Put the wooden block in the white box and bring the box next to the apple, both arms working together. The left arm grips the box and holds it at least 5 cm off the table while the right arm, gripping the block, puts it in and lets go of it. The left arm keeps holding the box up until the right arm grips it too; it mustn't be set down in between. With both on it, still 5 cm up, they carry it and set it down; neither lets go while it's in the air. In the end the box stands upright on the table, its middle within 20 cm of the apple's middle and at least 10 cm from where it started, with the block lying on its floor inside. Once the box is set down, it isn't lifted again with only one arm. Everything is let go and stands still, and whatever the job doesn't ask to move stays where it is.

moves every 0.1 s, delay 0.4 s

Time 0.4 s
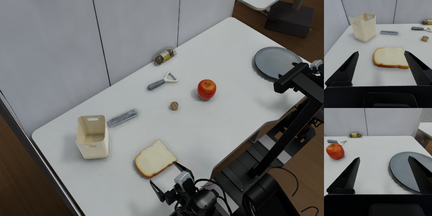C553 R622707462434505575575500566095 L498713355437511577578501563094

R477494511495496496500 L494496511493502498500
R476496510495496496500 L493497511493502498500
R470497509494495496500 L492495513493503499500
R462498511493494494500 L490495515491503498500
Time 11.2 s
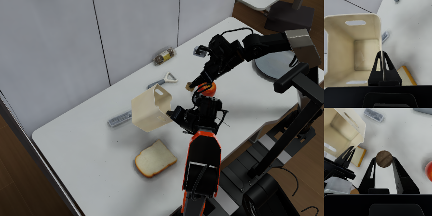C553 R527700432427568495535544583031 L505710410436541565557582504003

R500492488499500501490 L516504508500501504498
R500494490 L513503507
R500498494 L508501505500500502498
R499499494 L507499504
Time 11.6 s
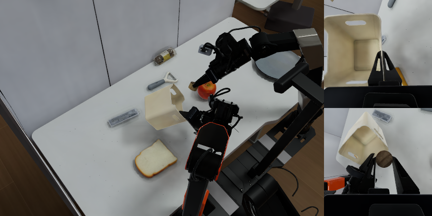C553 R528693427424565492533548581031 L515714412432534565546589501003

R498501494 L507499504
R498501492 L509499504
R497501492 L508499504
R497501493 L508499504
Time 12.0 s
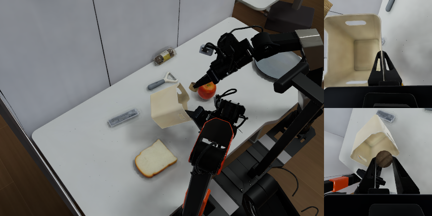C553 R528691424423564492533550580031 L519715414432532565543590501003

R499501495 L505499503
R500501497 L502499503
R501500498 L500499502
R501500498 L500498502
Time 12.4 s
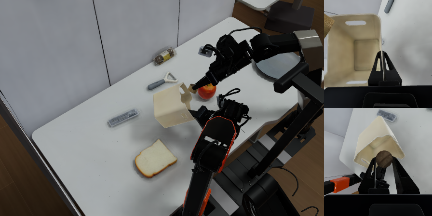C553 R527691422423564492533550580031 L522715415431532565543590501003

R500500498 L500498501
L500498501
hold
hold
hold
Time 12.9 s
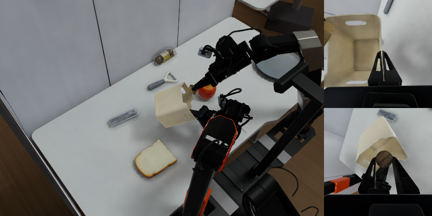C553 R527691422423564492533549580031 L523716415432532565543590500003

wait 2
R496508498500500499490
R491515496500500498490
R486522495500500497490
R485524495501500496490
R484523495501500496490
R485519495500500496490
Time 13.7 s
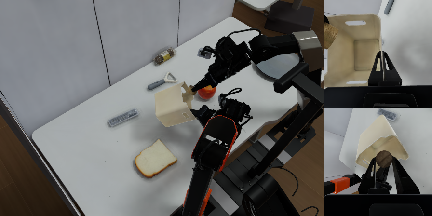C553 R526693421424564492533549580031 L523715415431532565543590501003

R491513497
R492511498501500498490
R492510498
R492508498
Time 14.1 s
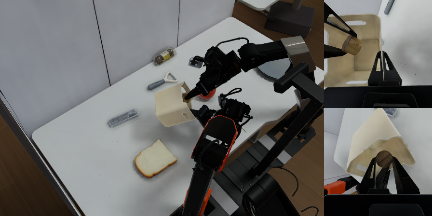C553 R520701419428568493536547581031 L523715415431532565543590501003

R493509499500500499490
R495505499
R496504499
R497505499
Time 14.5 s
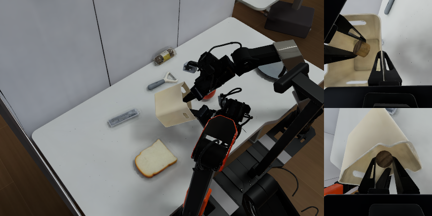C553 R517706418429571493537545581031 L523715415431532565543590501003

R496506499500500499490
R495507499
R496506499
R498502500500500500514
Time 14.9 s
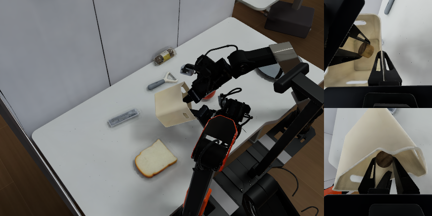C553 R516708418430571493538545581031 L523715415431532565543590501003

R499499500500500501509
R499498500500500501507
R499498500
hold
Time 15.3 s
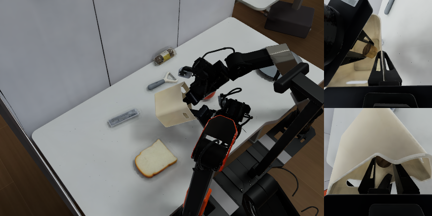C553 R514711417431572493539544581031 L523715415431532565543590501003

hold
hold
R509492501
R517484501500499501500
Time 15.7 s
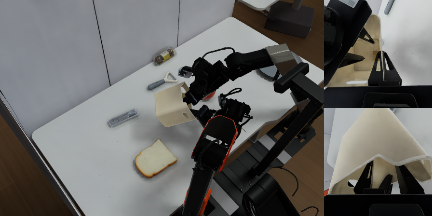C553 R514711417431572493538545581040 L523715415431532565543590501003

R524475505501498504500 L500499500
R526470508501497506500 L501499500500500499498
R524470514501494507488 L501497500500501495498
R521471519502492509488 L502495500500502492498
R512474524504492509493 L503490499500502487498
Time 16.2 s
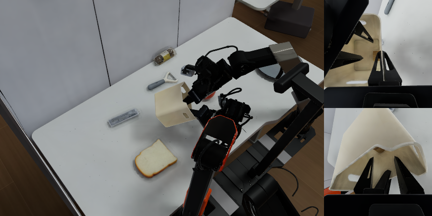C553 R518708418430571493538545581040 L523715415431532565543590501003

R505477524504491508500 L502486499500502483498
R497482520504492506500 L501483499500502482498
R492487517504494504500 L500482498501501481498
R489493512504495502500 L499483498500501481498
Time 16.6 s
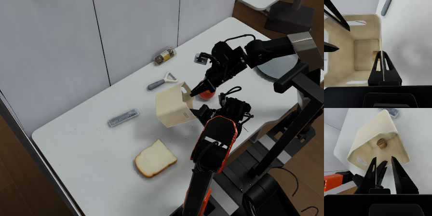C553 R526697422424564487524545586029 L524715415435538566549587499003

R488498510505496500500 L498483498500502481498
R488502508506498499500 L497484498501502481498
R488502506506498499500 L497485497501501481498
R488505505507499498500 L496486497500501482498
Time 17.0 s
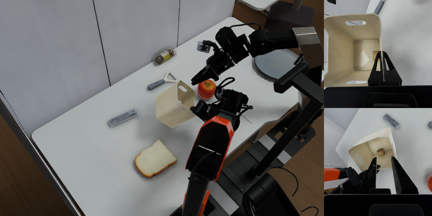C553 R525689428421559482510541591028 L526712415449554567569572495003

R488507504507500498500 L495487498500501482498
R489509502508501498500 L494488498500501481498
R490511499509501497500 L494490498500501481498
R491511497510500497500 L493491499500500483498
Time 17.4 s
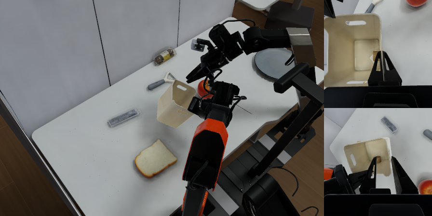C553 R521690430422561484507533594028 L526708414467567567585552490003

R493511498509500498500 L493493499500500486498
R495510498507501498500 L494495499500500489498
R497506498504500499500 L496496499501500493498
R497506498505500499500 L496497499501500494498
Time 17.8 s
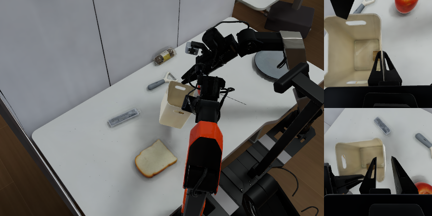C553 R517693432424565493510522597028 L526705414488574566595528486003

R497507499506500498500 L497497499500501492498
R496508497507500498500 L496497499500500491498
R496509497507500498500 L496497500500500492498
R498506498504500499500 L497498500500500495498
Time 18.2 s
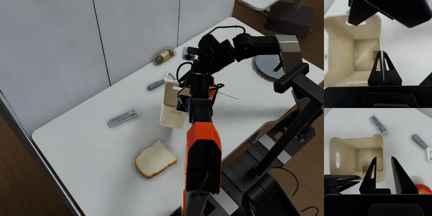C553 R515696431425566500511513599028 L524704414498575566598515485003

R500503499
hold
hold
hold
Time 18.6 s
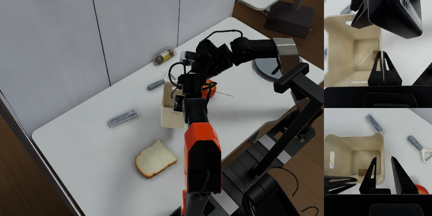C553 R514698431426567507512504599028 L523703414506575565599505484003

hold
hold
R500500501499500500472
R500500502498500500472
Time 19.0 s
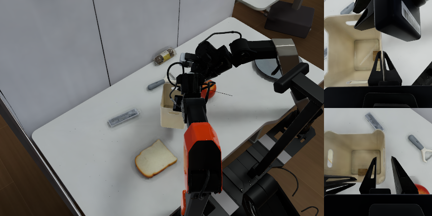C553 R514699430427568507512503599028 L523703414507575565599504485003

R500500501498500500485
hold
hold
hold
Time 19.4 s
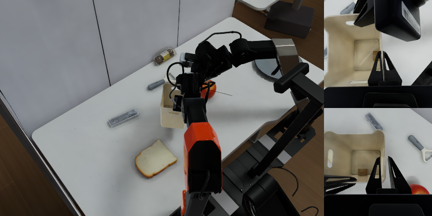C553 R514699430427568507512504599009 L523703413507575565599504485003

R510500503 L510500503
R520500506 L520500505
R532499509 L532500509
R537499511 L536499511
R531500510 L531500509
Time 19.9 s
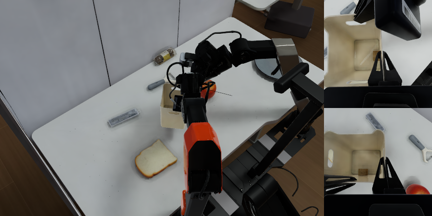C553 R514699430426568505512505599002 L523703413507575565599504485003

R532501510 L531502509501502501498
R534502510501500499499 L535503509
R534502510 L534503509
R525515508 L525516506
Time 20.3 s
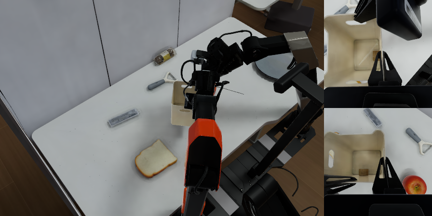C553 R525699433426567505512506599002 L534703416507575566599503485003

R517527505 L517528504
R513530502 L513531501
R508527501 L507527500
R504522501 L503523499
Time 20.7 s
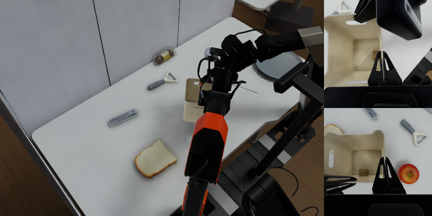C553 R536699437426567506513505599002 L545704420508574567599503485003

R502519500 L501519499
R501516500 L500516499
R501513500 L500514498
R500508499 L500509498
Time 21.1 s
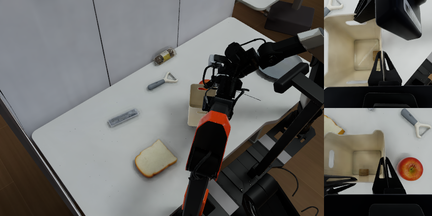C553 R540709438426567506513505599002 L549713421508574567599503485003

R500507499 L500508498
R500508499 L499509498
R500509500 L499511498
R500509500 L500511498
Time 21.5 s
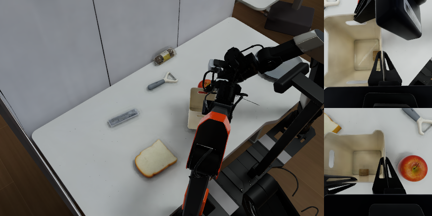C553 R540714438426567506513505599002 L549718421508574567599503484003

R501508499 L500509498
R500505499 L500506498
R500503499 L500504498
R501503500 L500504498
